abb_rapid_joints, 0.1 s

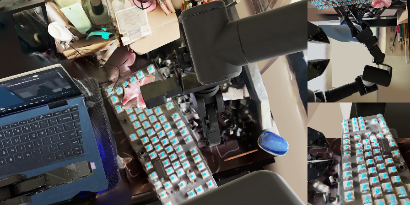R joints -80 -30 111 -103 -53 64 50, 227 -113 32, -57 1 -82, 82 -3 -57, 25. L joints -63 82 -106 -109 112 37 -57, 227 150 215, 0 -100 0, 0 0 100, 33. Camera 160 40 1065, 17 -5 -98, -31 -95 0
T_ROB_R: MoveAbsJ [-79.5,-30.0,111.1,-103.4,-53.0,64.5,50.0], vmax, fine, tool0;
T_ROB_R: g_MoveTo 25.3;
T_ROB_L: MoveAbsJ [-63.3,81.9,-106.2,-108.7,112.0,37.4,-57.2], vmax, fine, tool0;
T_ROB_L: g_MoveTo 33.3;

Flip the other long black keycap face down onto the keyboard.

T_ROB_R: MoveAbsJ [-79.3,-30.3,110.8,-103.9,-53.2,64.8,49.5], vmax, fine, tool0;
T_ROB_R: g_MoveTo 24.6;
T_ROB_L: g_MoveTo 33.6;
